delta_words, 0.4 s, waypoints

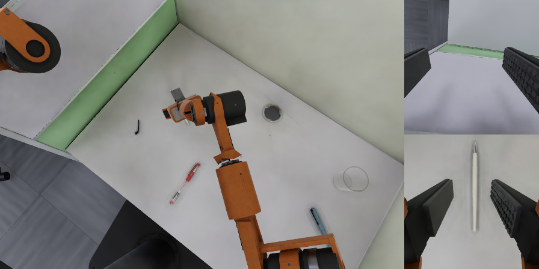R -73 751 300, -20 90 40, 89 0 45, 41. L -451 407 312, -3 100 0, 47 1 88, 72. Camera 807, 0 96 27, 100 0 0

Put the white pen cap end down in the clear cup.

R right 11 down 35 near 1 tipaway 0 open 2 L right 0 tipaway 0
